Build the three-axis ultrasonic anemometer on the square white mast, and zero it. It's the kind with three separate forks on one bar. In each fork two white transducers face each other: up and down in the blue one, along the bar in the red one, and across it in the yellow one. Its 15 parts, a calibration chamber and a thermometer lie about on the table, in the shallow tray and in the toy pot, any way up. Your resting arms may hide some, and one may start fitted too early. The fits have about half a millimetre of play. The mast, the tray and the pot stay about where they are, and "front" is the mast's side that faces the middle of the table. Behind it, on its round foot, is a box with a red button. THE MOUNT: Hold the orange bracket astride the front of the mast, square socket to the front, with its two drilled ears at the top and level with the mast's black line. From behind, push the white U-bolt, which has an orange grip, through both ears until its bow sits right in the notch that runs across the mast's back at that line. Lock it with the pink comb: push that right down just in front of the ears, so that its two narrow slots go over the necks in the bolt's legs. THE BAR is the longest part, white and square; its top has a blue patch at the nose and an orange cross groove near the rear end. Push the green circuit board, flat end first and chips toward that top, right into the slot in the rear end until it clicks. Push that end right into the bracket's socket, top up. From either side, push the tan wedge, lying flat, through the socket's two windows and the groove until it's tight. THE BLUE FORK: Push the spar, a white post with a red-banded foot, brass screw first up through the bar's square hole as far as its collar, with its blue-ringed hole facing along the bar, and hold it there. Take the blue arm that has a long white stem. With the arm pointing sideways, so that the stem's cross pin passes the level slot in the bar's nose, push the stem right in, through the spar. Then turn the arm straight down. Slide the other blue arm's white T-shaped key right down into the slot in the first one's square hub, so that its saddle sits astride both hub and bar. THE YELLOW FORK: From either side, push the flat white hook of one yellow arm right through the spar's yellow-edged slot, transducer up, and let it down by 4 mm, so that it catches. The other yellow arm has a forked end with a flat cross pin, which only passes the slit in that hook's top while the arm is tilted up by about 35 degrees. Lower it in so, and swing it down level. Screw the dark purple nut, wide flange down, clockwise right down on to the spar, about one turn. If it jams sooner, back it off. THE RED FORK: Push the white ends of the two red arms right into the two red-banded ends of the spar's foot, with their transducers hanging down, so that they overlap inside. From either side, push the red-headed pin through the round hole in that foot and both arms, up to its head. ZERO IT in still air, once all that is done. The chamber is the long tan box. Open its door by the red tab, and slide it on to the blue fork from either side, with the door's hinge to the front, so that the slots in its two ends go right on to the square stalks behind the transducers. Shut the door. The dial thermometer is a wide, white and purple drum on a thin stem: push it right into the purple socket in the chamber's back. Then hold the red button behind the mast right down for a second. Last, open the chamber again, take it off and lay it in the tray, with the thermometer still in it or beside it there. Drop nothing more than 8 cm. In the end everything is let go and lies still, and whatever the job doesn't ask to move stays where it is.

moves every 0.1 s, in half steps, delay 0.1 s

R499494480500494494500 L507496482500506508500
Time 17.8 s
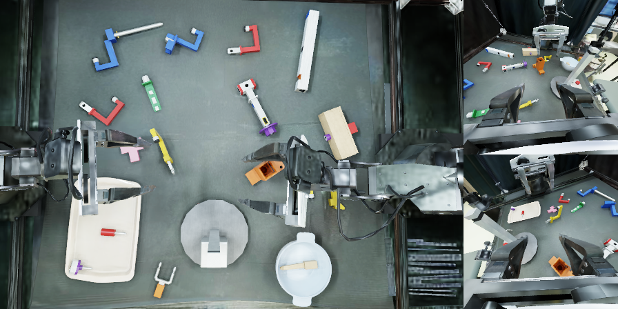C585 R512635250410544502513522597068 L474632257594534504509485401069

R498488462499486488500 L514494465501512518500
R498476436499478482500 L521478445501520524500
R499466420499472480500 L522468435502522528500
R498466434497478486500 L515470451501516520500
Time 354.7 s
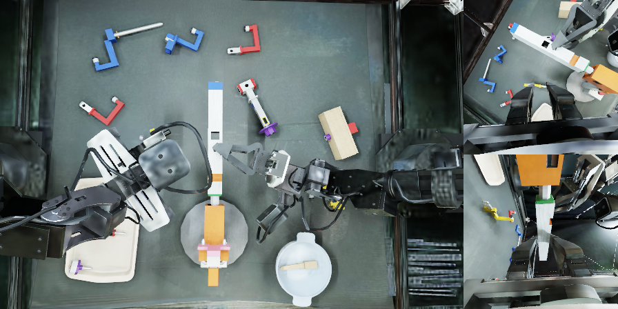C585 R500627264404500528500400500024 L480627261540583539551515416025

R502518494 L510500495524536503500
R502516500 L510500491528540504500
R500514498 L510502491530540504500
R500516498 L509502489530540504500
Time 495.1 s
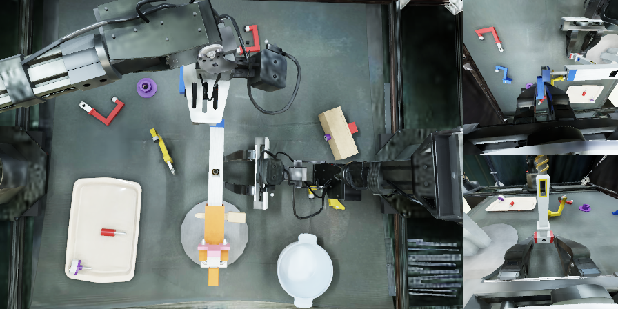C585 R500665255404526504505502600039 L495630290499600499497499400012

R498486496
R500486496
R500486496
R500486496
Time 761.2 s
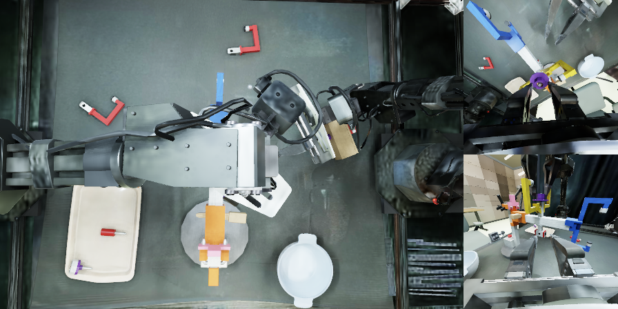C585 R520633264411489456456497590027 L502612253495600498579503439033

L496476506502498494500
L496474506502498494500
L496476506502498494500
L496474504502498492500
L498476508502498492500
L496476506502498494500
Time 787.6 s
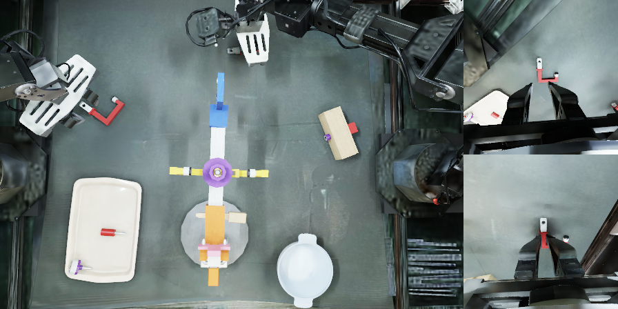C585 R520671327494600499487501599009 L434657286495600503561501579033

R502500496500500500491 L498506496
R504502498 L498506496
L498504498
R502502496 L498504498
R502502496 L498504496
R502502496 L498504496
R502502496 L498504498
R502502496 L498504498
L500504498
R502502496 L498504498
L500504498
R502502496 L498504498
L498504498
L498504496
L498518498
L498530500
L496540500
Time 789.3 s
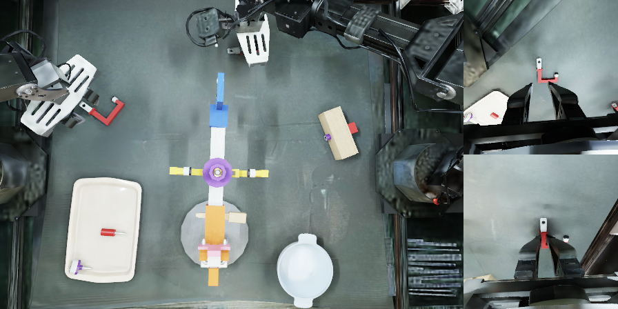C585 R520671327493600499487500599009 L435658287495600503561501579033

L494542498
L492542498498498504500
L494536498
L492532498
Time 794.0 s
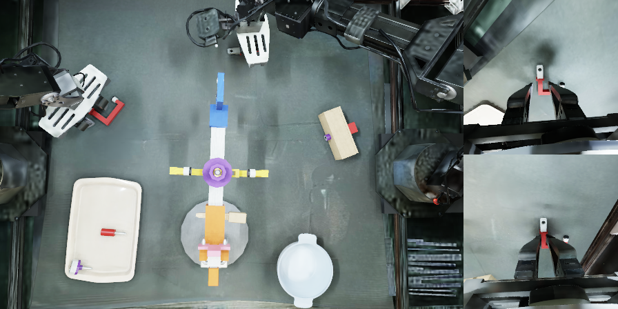C585 R520671326494600499487500599009 L434671287494600502561502579033

L500500500500500500468
L500500498498500500481
L500500500500500500492
L500500500500500500492
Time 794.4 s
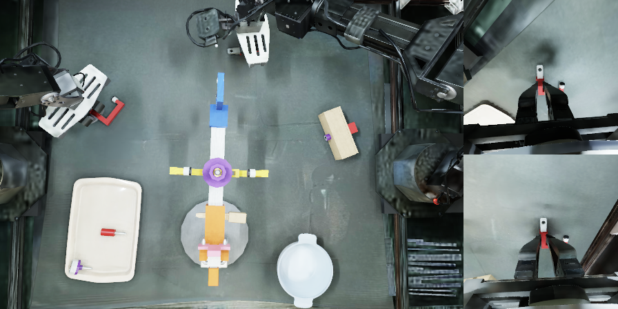C585 R520671326494600499487500599009 L434671287494600502561502579009

L500500502500500500492
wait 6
R500482500 L500480500
R500462500 L502460500
R499452484502510506492 L512454507504512496492
R493442476507520516492 L525456517507524490492
R492450462508530526492 L533470522511534485492
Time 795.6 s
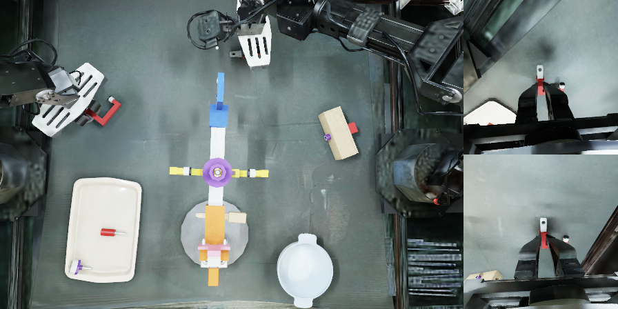C585 R521668323494600498490502599009 L433667287493600502564503577009

R495464452508534528492 L539480524513540485492
R497468452508536530492 L542486526515542485492
R499472450506536530492 L543488524515542485492
R501472452504536530492 L543488520515544485492
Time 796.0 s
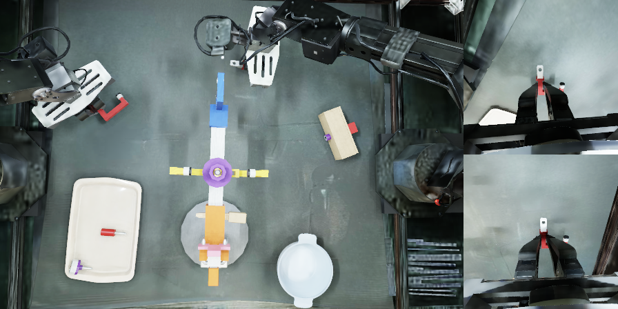C585 R520664313480598503510499600009 L437665290500600508580495560009

R503472454502536532492 L543490518517544487492
R501472456502536532492 L543488518517544487492
R504472458500536532492 L543490518517544489492
R504472458500536530492 L541490516518544491492
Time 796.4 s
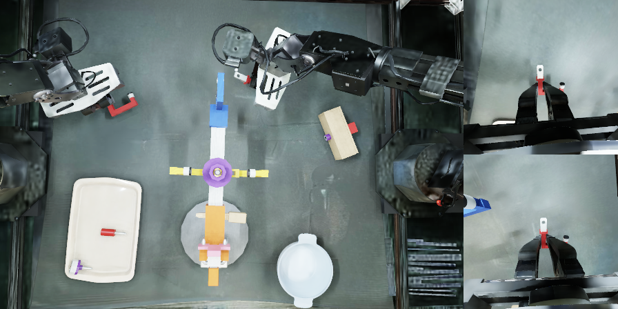C585 R522661303465593509531503595009 L443665293510598515592485536009

R504474460498536530492 L543488514517542489492
R502472460496534532492 L543488512517542489492
R502474464496532532492 L545488511519544491492
R502474464494530532492 L543488510519544491492
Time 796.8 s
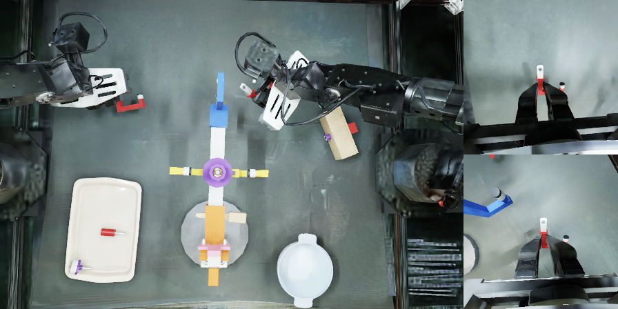C585 R523658294452587515549513586009 L448664296519596520597479510009

R502476466494530532492 L543486510521544491492
R500478466492530535492 L543486510521542491492
R496478464492528535492 L542486506521542491492
R494480464490524535492 L538488504522542493492
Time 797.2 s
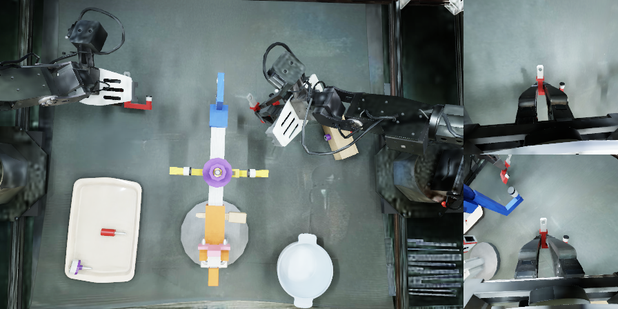C585 R523654286439577520561529574009 L454663298528593525595476482009

R492480464488522535492 L538488502522542493492
R488480463486520537492 L540488500522542493492
R486480461484520537492 L538488498522542493492
R484482461482518537492 L538486496524542493492
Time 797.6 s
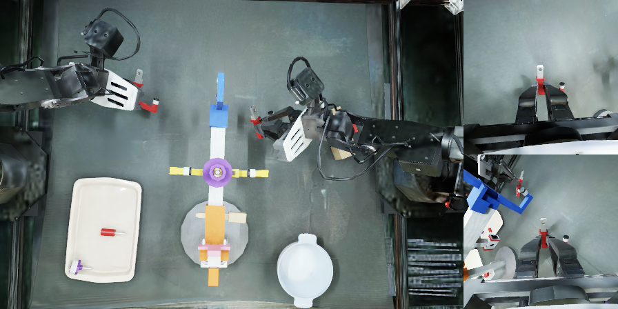C585 R522652278427565522562549562009 L459662299537588528587477456009

R482484459480516535492 L540484496524540493492
R482486461480514535492 L540486494524540493492
R480490459480514533492 L540486494525540490492
R480492459480512533492 L540484492525540490492
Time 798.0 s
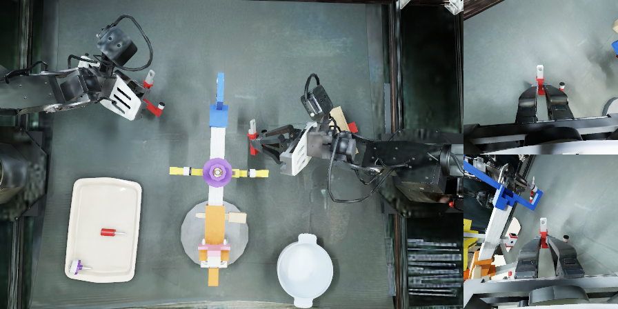C585 R519648269417551521554569547009 L464661300547583530573483434009

R479492457478510535492 L538484492526540492492
R479492455478508535492 L537484490528538492492
R479492453478506535492 L537484488528538492492
R479492445478502535492 L539482488529538490492
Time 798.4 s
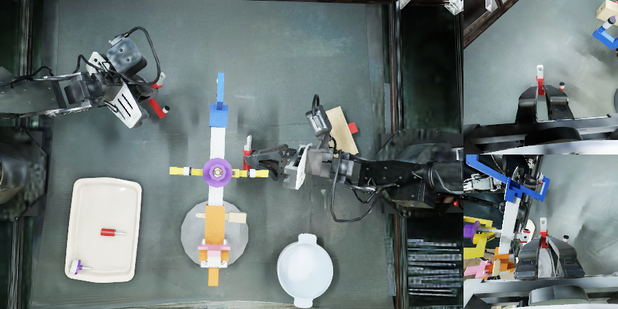C585 R516647260408535520540586531009 L469659299556577531556492417009

R481492443478502535492 L537482488529538490492
R482492439478498533492 L537480486531536490492
R484488435476496533492 L535482486529532490492
R486486433474494534492 L535482484527530488492
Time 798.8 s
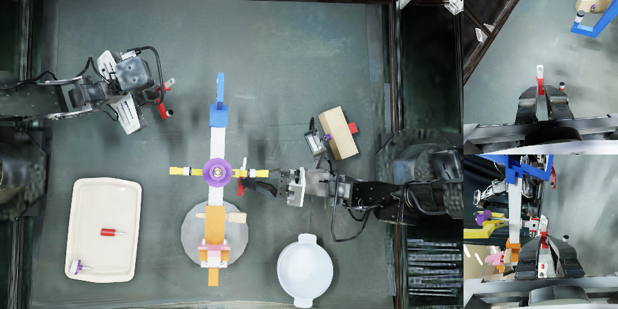C585 R513645249403519516521596516009 L474658299565570530534508406009

R486482431476492533492 L533480486527530488492
R483484443480492527492 L531480484531532490492
R481486455485492523492 L531480482533534490492
R471492478493496514492 L531480478531532490492
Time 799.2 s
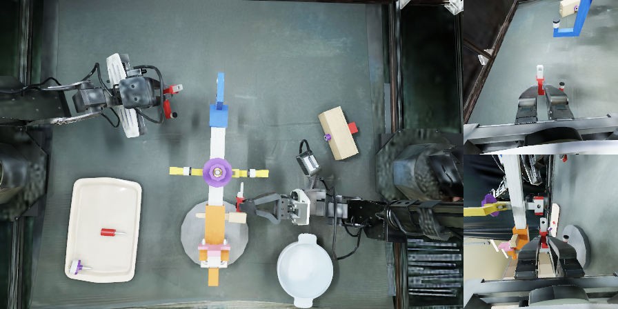C585 R511643237400504509504600500009 L478656297573562528517524404009

R462496496498500508492 L531478478531532488492
R470496502 L531478476533532488492
R482498507 L529478476533530488492
R491500511 L526480472533530488492
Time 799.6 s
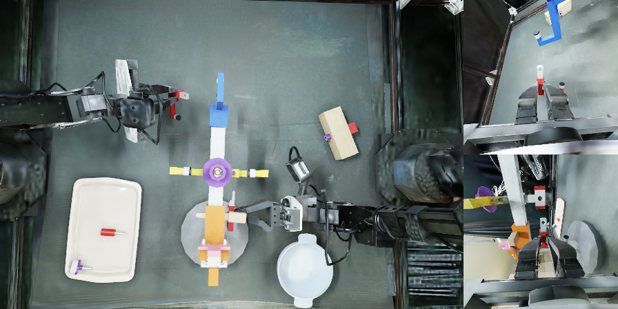C585 R507642234400500507500600497009 L482654295581553525500543410009

R493500510 L526480470533530486492
R491498513 L524478471533528486492
R493500510 L524478469533528486492
R493500510 L522478467533528486492
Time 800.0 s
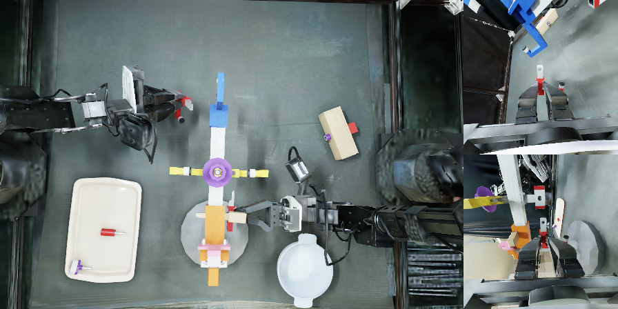C585 R507642234400500507500600497009 L485652292587544521487562422009

R493498510 L520478465533528484492
R493498510 L520476465533526482492
R493498510 L518478463533526482492
R493498512 L516476461533526482492
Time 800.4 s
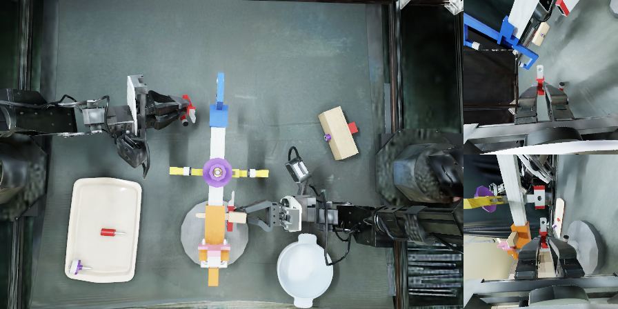C585 R507643234400500507500600497009 L488650287593534515481578441009

R493498510 L514476461533524482492
R493498510 L512476459533522480492
R494500506 L510476459533522480492
R494496506 L508476459535522478492
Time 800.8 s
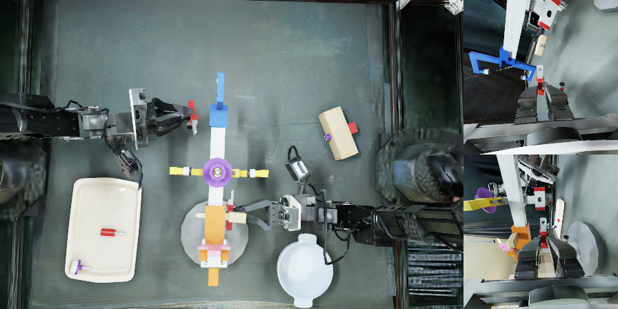C585 R507643234400500507500600497009 L490648283597523507481591463009

R494496506 L506476460535520478492
R494496506 L504474458533520478492
R494498506 L502474458533518478492
R494498506 L500480470519512483492
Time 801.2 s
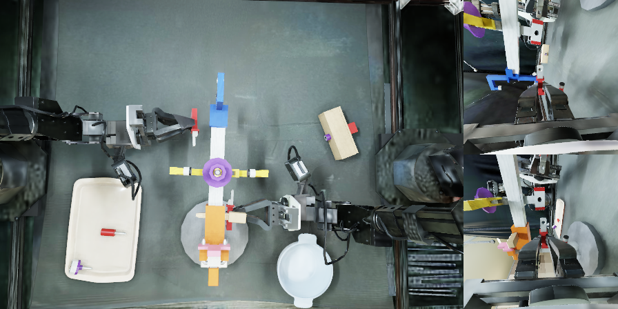C585 R507643234400500507500600497009 L491645277599511500489599487009

R494498506 L504482474513508485492
R494498506 L511482475513508485492
R494498506 L509484477511508489492
R496498506 L513486485504504492492
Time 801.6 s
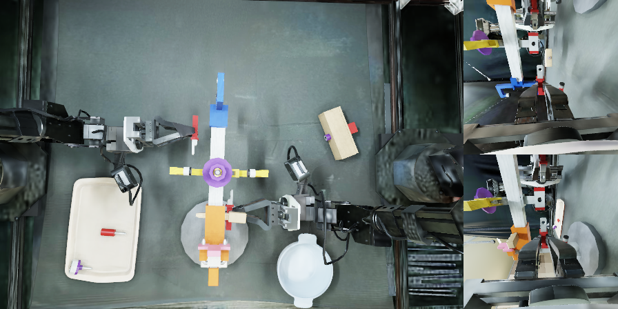C585 R507643234400500507500600497009 L491644274600506496494600499009

R496496506 L519484491500502494492
R498498506 L523484491500502494492
R498496504 L524484493
R498498504 L520484493
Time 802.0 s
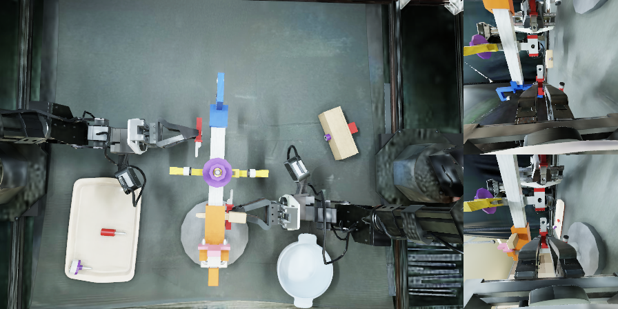C585 R507643235400500507500600497009 L494644273600505495495600501009

R498496504 L516486493
R498498504 L510488495
R498496504 L508486494
R498498504 L506486494
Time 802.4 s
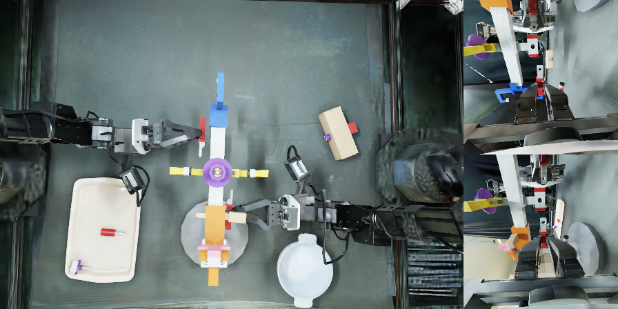C585 R507642235400500507500600498009 L495644273600505495495600501009

R498498504 L506486494
R498498504 L506484494498502494492
R498498504 L506484492
R498498504 L506484492
R498498504 L508484494498502494492
R498500504 L506484496
R498498504 L506484494
R498500504 L506482496
R498500504 L506484494
L506484494
R498496504 L506482496
R498496504 L506482494
R498496502 L506482494498502494492
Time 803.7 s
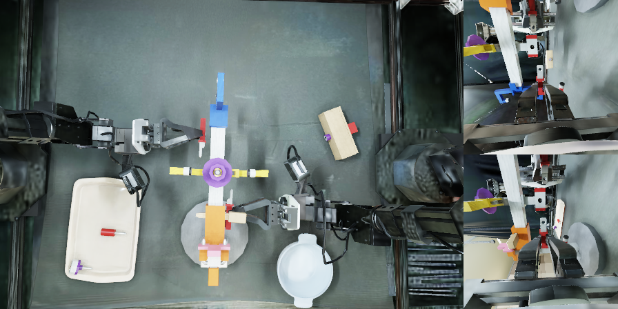C585 R506642235400500508499600498009 L495645273600505495495600501009

R498498504 L506482496
L506482496498500494492
L506482496
L506482494
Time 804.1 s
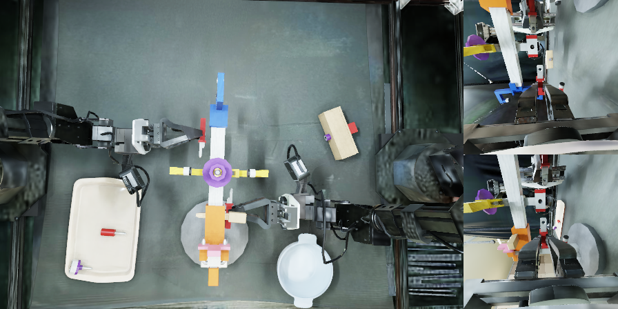C585 R506642235400500508499600498009 L495645273600505495495600501009

L506482494498502494492
L506482494498502494492
L506482494498502494492
L506482496
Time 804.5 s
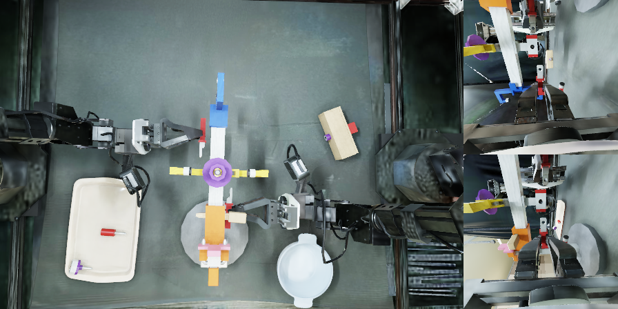C585 R506642235400499508499600498009 L495645273600505495495600501009

L506482496
L506484496
L506484496
L506482496
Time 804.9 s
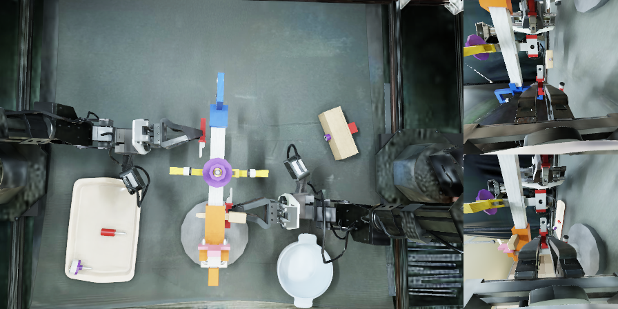C585 R506642235400499508499600498009 L495645273600505495495600501009

L506482496
L506482496
L506482496
L506482496
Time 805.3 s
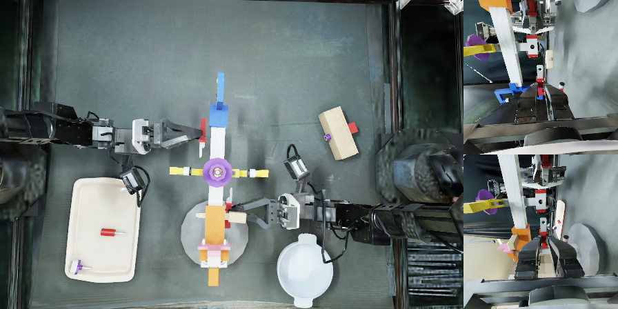C585 R506642235400499508499600498009 L495644273600505495495600501009

L504486496
L504486494
L504486496
L504486496
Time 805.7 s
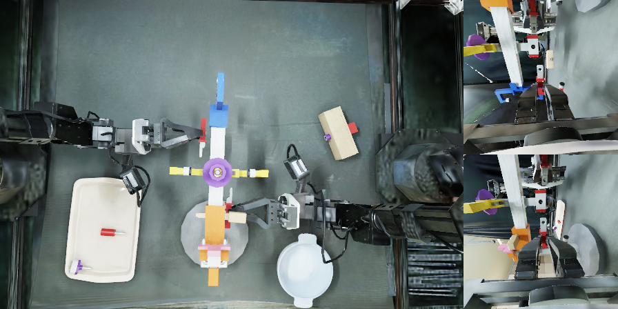C585 R506642235400499508499600498009 L495644273600504495496600501009

L504486496
L504488496
L504486496
L504488496
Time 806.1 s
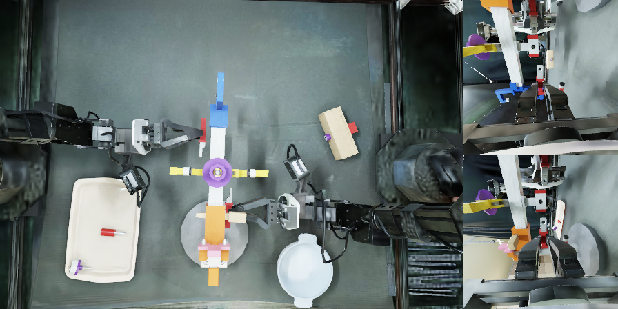C585 R506642235400499508499600498009 L495644273600504495496600501009

L504486496
L504488496
L504486496
L504486496
L504486496
L504486496
R496498500 L510482493
R492496500500498500492 L513480489
R490494501 L515476489
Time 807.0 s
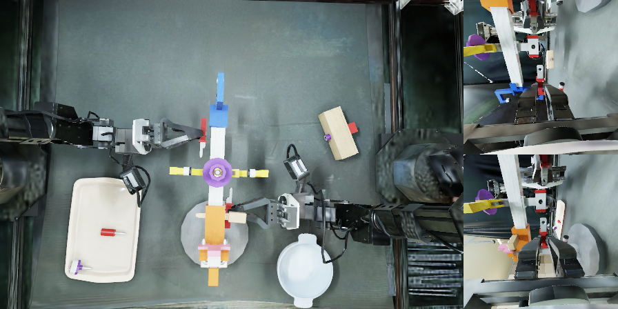C585 R506642235400499508499600498009 L496644273600504495496600500009

R488492505500498502492 L517470487498502494492
R484490501 L519472491498502494492
R482492501 L522474493498500494492
R488494499 L518474495498500492492
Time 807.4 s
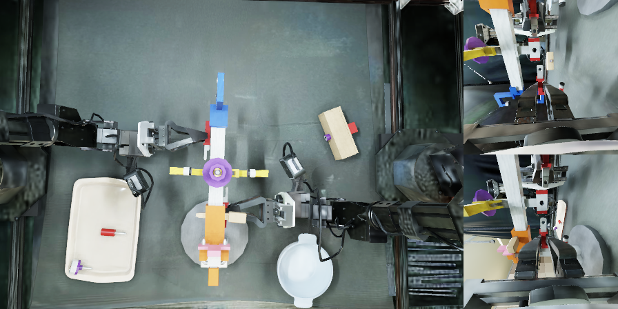C585 R504642236400499507499600499009 L498644271600505494495600500009

R488500501 L518478495498500494492
R486500501 L520478495498502494492
R486498499 L516482495
R488498499 L514484495
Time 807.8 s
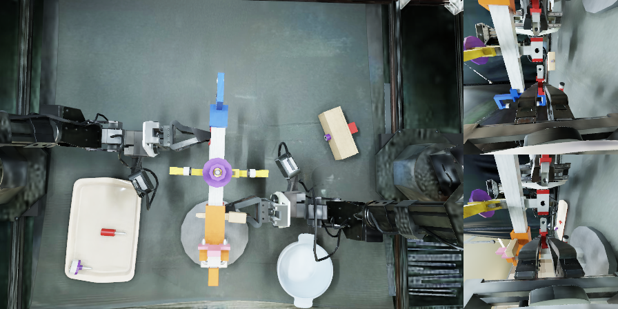C585 R502641236400499507498600498009 L500643271600504494496600500009

R490498499 L514486493
R490496501 L514488493
R492498498 L512488493
R494500500 L508490496
